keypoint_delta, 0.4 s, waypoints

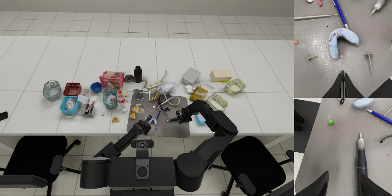R 280 1129 585, -50 86 -9, -19 0 98, 45. L 36 1165 547, 39 79 48, 76 2 -65, 5. Camera 1212, 2 82 57, 100 -3 0

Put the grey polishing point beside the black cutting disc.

R500500500501500496499500505 L504521498497503495505504490
